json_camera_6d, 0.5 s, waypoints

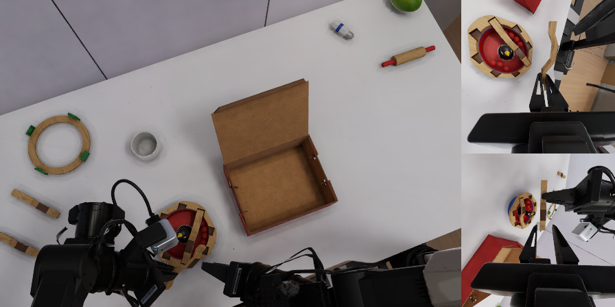R -31 193 664, -80 -10 60, -56 -27 -79, 28. L -106 217 703, 56 27 78, 53 61 -59, 6. Camera 843, 0 -26 -97
{"right": {"position": [-0.031, 0.193, 0.664], "rotation": [-0.240, 0.958, -0.154, -0.556, -0.266, -0.787], "gripper": 0.028}, "left": {"position": [-0.106, 0.217, 0.703], "rotation": [0.635, -0.746, -0.199, 0.530, 0.609, -0.591], "gripper": 0.006}}

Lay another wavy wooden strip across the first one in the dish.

{"right": {"position": [-0.061, 0.190, 0.687], "rotation": [-0.218, 0.959, -0.183, -0.538, -0.274, -0.797], "gripper": 0.028}, "left": {"position": [-0.106, 0.217, 0.703], "rotation": [0.635, -0.746, -0.199, 0.530, 0.609, -0.591], "gripper": 0.000}}
